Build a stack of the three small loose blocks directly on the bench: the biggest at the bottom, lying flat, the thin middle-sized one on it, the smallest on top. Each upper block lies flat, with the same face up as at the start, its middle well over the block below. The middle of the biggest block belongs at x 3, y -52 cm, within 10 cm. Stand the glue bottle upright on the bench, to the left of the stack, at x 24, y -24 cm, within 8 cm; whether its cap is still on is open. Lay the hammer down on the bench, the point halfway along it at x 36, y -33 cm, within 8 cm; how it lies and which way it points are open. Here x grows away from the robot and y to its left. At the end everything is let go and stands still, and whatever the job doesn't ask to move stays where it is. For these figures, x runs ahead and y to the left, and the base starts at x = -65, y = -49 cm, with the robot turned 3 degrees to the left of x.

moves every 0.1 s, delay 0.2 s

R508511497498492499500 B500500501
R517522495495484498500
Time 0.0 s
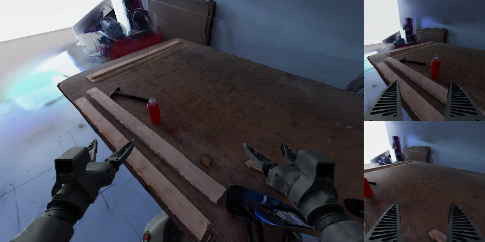C548 R569609321499544590600503500119e551555162 L444608325496533594600498505119e441554160

R519527495493479499500
R517526496492477499500
R516525497491476497491
R516524498491476496491
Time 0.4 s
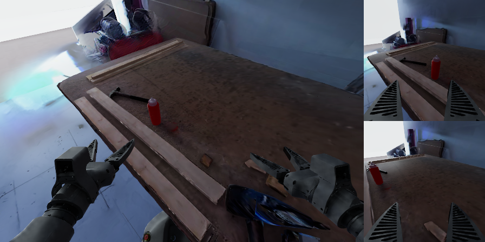C548 R576617318479551584597502523119e565564166 L444608325496533594600498505119e441554160

R517524498491476495500
R518524497491477494500
R520524498491477493500
R522524498490477491500
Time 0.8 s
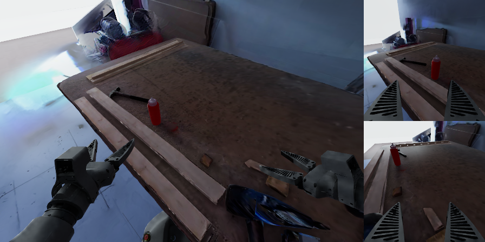C548 R583628315457563565584502554109e593571178 L444608325496533594600498505119e441554160

R525526498491478488500
R527528497491479487500
R525529496492483489500e536479538
R525526498494486490500e529478532
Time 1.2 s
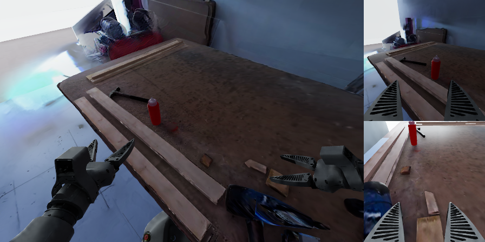C548 R592639312449577539564503577109e614568194 L444608325496533594600498505119e441554160

R513516497497492494500
R504505499499497497500
hold
hold
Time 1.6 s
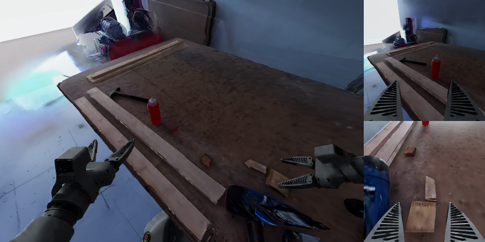C548 R599647311453584526551502586109e623562205 L444608325496533594600498505119e441554160

R502501499
R502501499
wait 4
R501513497500507500500
R502525494500514500500
R499529492499513501500
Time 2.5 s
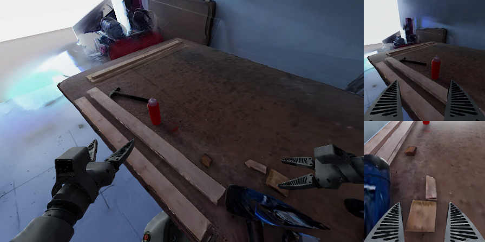C548 R600648311454585527553501585109e623562204 L444608325496533594600498505119e441554160

R499525496500509501500
R499518500500504500500
R500513501
R500506502500500500464
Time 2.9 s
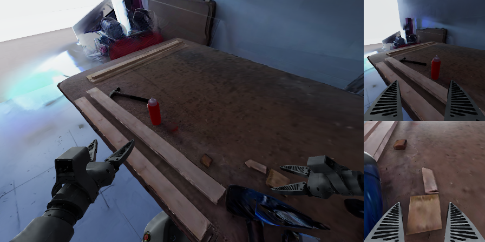C548 R600659309458585533564502576109e619565199 L444608325496533594600498505119e441554160

R500501502501500501464
R499500502501500501483
R498500501501500500494
R497500501500500500494
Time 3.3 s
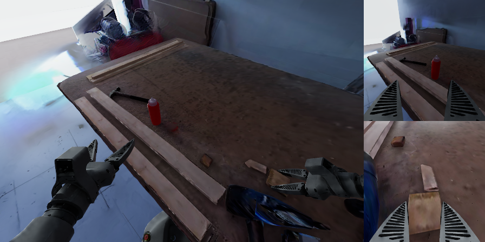C548 R600661309459585533565502576080e618566199 L444608325496533594600498505119e441554160

R498500500500500501494
R499500499500500501504
hold
hold
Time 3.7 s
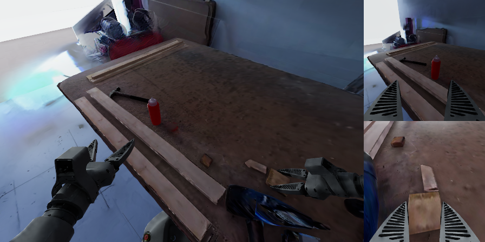C548 R600661309459585534565502576080e618566199 L444608325496533594600498505119e441554160

hold
R505486501
R511473502
R497471518500503500500
R479475534499506500500
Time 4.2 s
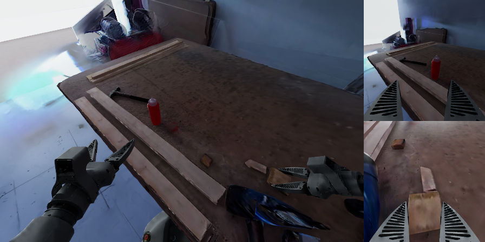C548 R601657310458584534565502576080e619566200 L444608325496533594600498505119e441554160

R464482548500508499500
R457491553500510499500
R455493556501512499500
R457491560502512499500
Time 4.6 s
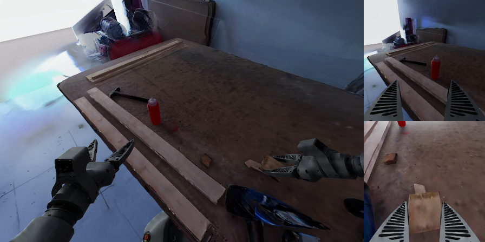C548 R591651323462585537573503569080e620568207 L444608325496533594600498505119e441554160

R456489561503512499500
R458487565503512499500
R456485566503511500500
R455483567504511500500
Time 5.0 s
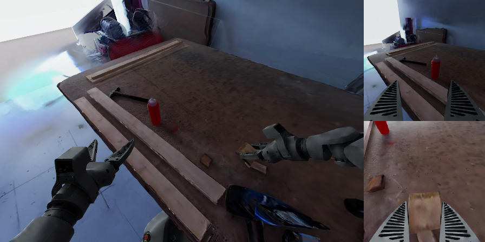C548 R572653342470586541583503555080e615581227 L444608325496533594600498505119e441554160

R452485564503510501500
R450488561502509502500
R458489564502508500500
R455489563502506500500
